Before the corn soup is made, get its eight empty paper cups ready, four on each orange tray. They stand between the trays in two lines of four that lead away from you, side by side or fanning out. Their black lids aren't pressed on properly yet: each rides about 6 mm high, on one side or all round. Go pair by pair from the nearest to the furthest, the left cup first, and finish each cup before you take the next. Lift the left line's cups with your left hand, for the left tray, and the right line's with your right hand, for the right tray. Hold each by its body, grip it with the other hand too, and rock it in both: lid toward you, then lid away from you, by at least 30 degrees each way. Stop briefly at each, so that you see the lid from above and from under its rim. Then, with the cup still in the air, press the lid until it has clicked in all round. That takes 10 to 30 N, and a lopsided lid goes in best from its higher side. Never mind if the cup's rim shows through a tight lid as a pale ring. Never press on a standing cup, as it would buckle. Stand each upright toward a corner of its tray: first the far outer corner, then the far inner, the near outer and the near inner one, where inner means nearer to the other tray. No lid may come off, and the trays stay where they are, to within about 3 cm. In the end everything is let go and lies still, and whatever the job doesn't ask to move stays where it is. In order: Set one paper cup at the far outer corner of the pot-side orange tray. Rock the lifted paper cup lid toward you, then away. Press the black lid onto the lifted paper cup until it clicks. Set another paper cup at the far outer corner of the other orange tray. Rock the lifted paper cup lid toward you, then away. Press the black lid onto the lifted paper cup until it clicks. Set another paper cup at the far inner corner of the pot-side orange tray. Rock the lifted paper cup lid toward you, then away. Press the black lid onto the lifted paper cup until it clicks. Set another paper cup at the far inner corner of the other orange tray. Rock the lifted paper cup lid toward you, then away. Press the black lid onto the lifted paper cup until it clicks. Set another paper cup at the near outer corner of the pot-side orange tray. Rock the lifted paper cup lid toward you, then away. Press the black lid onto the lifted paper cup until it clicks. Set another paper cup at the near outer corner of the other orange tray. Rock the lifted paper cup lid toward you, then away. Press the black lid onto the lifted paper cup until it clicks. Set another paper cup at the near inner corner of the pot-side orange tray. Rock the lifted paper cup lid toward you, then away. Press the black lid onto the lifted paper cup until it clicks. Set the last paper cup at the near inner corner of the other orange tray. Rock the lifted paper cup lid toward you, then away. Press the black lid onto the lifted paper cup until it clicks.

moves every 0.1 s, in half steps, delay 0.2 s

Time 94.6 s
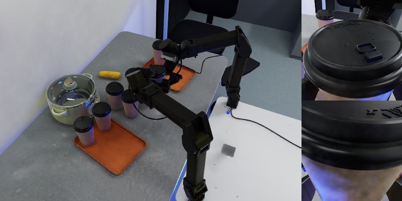C546 R508716483452536420420519557071 L507706486537536586593481468078

R510498494479500457490 L498506501477498456490
R509498496479500457490 L498506501477500456490
R507500496483500464490 L498508501479500463490
R507500498485500471490 L499508502481500470490
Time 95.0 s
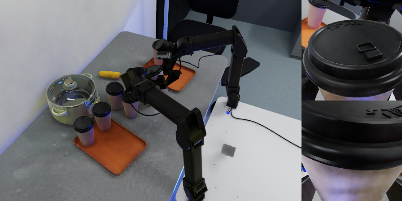C546 R509715482460536416427543553071 L507707486545536582586457472078

R504500499492500483490 L500506500488498482490
R502502499496500491490 L500506500494498490490
L500506500
L498504499
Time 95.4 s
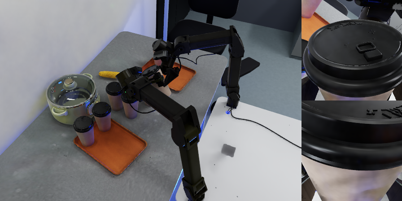C546 R510715481465535413435557550071 L506707486550535579578443475078

L498504499
L498504499
L498504499
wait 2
R498502501507500512490 L500502500505500514490
R495504503514500526490 L502500501510500525490
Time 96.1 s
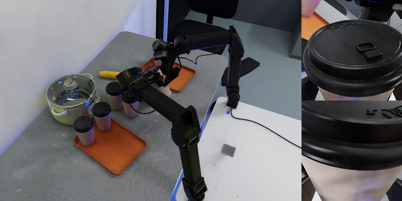C546 R510715481466535413435558549071 L506707486550534579578442476078

R492504506519500538490 L502500501517500538490
R490502506521500543490 L502498501521500543490
R490502508523500544490 L502498501523500544490
R488500507525502546490 L502496501523500546490
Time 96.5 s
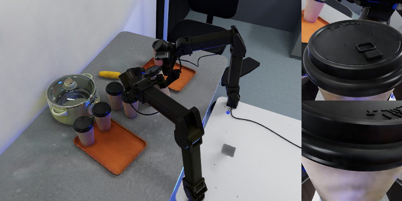C546 R509716481461536415428545552071 L507708486545536582585455473078

R488498507523502546490 L502496501523500546490
R488496507523502546490 L502496501521500545490
R490496508517502536490 L501496502518500534490
R492494506514500526490 L499498502512500524490
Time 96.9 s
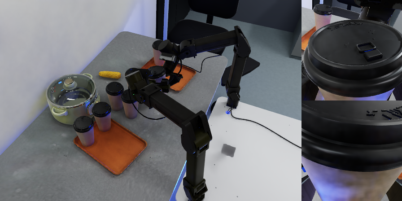C546 R508716482452536420419518556071 L508707485536536586593482469078

R495496503508500515490 L498498501506500514514
R498496501504500507490 L498498501504500507511
L500500500501502502510
L504492499504506501500
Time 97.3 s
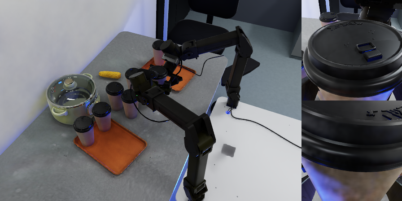C546 R507716482447535423418503558071 L508708486529536589595497470087

R503498503 L504490499504506501500
L504488499506506502500
L505490497504504501500
L495484474
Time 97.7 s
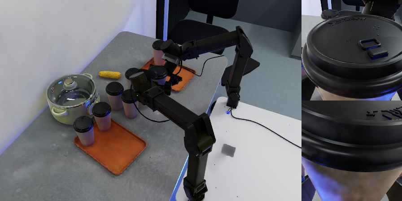C546 R507716482446534423418502558071 L508708486530536588595497469088

L485476450
L480468437
L484468436
L490454452
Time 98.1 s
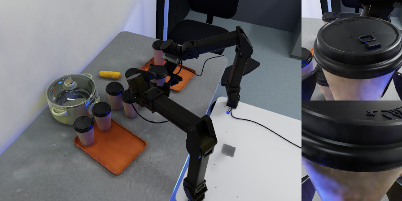C546 R507716482447534423418502557071 L505704479530535589595498469088

L497440466
L505432489496504499500
L509434505491502495500
L518460532491502495500
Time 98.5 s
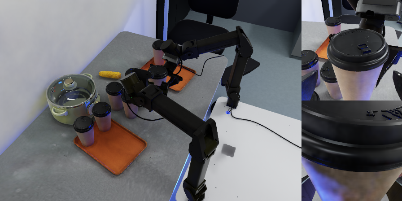C546 R507716482447534423418502557071 L503694472530534589595500469088

L523482552493500496500
L522500564495498495460
L519502567497496497460
L516504562498496499469
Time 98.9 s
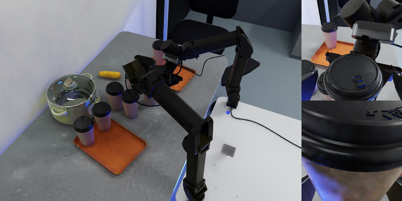C546 R507716482447534423418502557071 L507686479532537587594497466082

L513508558500496500489
L508514538
L502518521
L497526510
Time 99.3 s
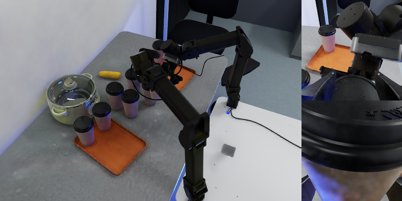C546 R507716482447534423418502557071 L511688490532537587594497466045

L497528503
L498518501
L499516502
R498496499 L499522502
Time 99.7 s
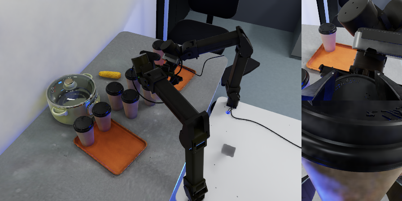C546 R507717483447535423418503557071 L511692492532536588594497467045

R498496499 L498528499
R498494499 L498530499495498496500
R498494499 L498530499495498496500
R498488499 L498526499492498498500
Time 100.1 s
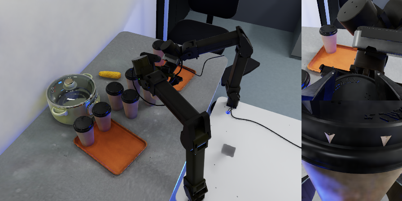C546 R507717483447535423418503557071 L511693492532535588594498467045

R499484498 L498526499492498498500
R498484499 L498526499490498497500
R499488498 L498528499490498497500
R499488498 L498528499490498497500
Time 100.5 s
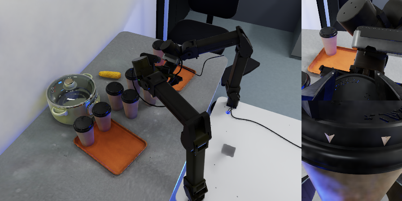C546 R507717483447536423418503558071 L511693492532533589594500467045

R499488498 L498530499488498497500
R499488498 L498528499490498497500
R499486498 L498524499492498498500
R499484498498500506490 L498522499492498498500
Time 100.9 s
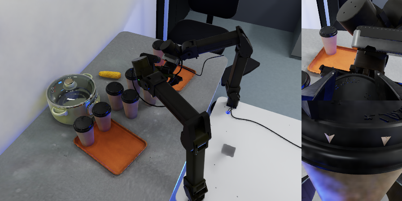C546 R507717483447537423418503558071 L511693492532534589594499467045

R499484498498500506490 L498522499492498498500
R499486498 L498524499492498498500
R501488498 L498524499490498497500
R501490498 L500526500490498497500
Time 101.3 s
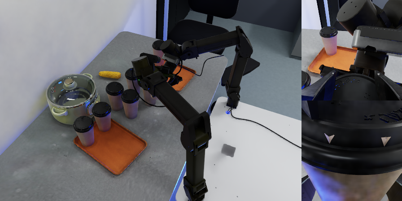C546 R507717483447536424419503558071 L510693492531534589594499467045

R501492498 L500528500490498497500
R501494498 L498528499490498497500
R501494498 L498528499490498497500
R501496498 L498530499490498497500
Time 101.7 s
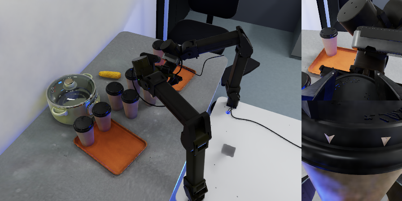C546 R507716483446536424419502558071 L511692492531533589594500467045

R502496499 L498530499490498497500
L498530499488498497500
L498532499489498495500
L498534499489496495500
L498534499488496497500
L498534499486496496500
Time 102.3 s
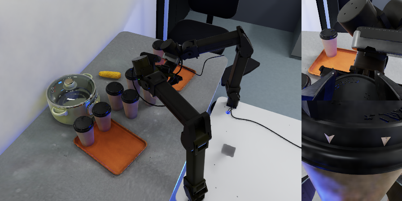C546 R507716483446535424419502558071 L511692492532532589594501466045

L498534501486496496500
L496536501488496497500
L496536499488498497500
L496534499488498497500
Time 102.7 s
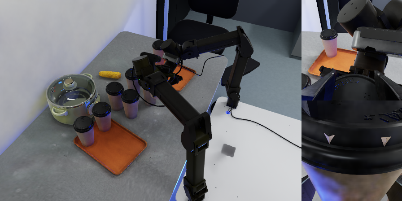C546 R507715483446535424419502558071 L511691492532532589594500467045

L496534499486498496500
L496536499486496496500
R501504498 L496504499488496497500
R501506498 L496474499488496497500
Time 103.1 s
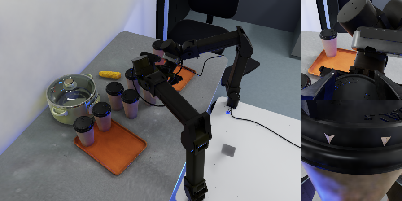C546 R507715483446535424419502558071 L511692492532533589594500466045

R500512500 L496450499490496497500
R499526504505502495490 L496460499495496496500
R495542509509506490490 L496450491
R494550513510510486490 L494432486
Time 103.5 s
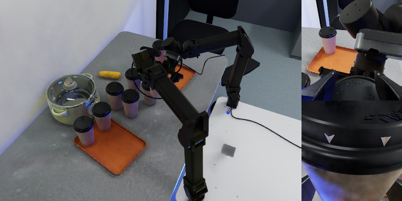C546 R508710481448527419416499554071 L511686492531538587595497468045

R492554514511512484490 L496432484
R490558543511524482490 L497464474504498501540
R489560572510534480490 L492490467504494499540
R485548591509542482490 L486494461506490502531
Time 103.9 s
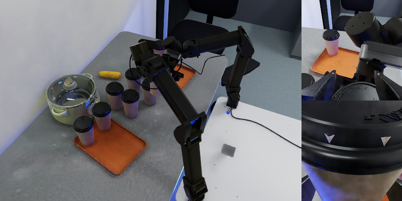C546 R508709481448526419416498553071 L509679490530539587595496469051

R486540589508542486490 L485488465509488505512
R486542589508542486490 L481498470509488505500
R488542590506542485490 L480506474510488503500
R489540592506542485490 L479512480510488503500
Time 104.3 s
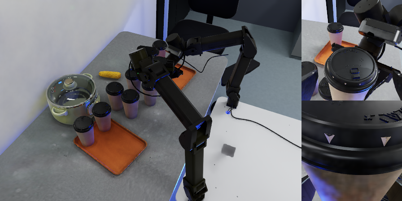C546 R507711496434528431427499569071 L507682482524540588597495476088

R489540592504542485490 L481510485509486505500
R489540592504542485490 L482512489509486505500
R489542592504542485490 L482512491509486505500
R491540595504542485490 L479514494511488505500
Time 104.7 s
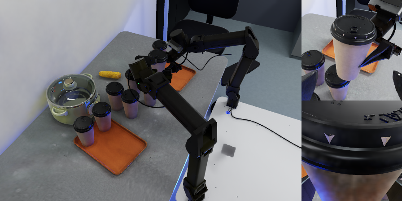C546 R506711508423528442440499580071 L504689479518540590598494483088

R493540595502542484490 L480514497511488505500
R493542595502542486490 L482514497511486505500
R493542593502542486490 L484514498509486505500
R495540596502544486490 L483512502509486505500
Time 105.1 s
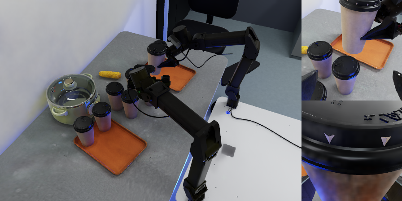C546 R505711522414528457455499589071 L501697477510540591599495491088

R495540596500544484490 L482514504509488505500
R496544598500544484490 L482514504511488505500
R496544598498544483490 L484512504511488505500
R496542598500544485490 L484510504511486505500
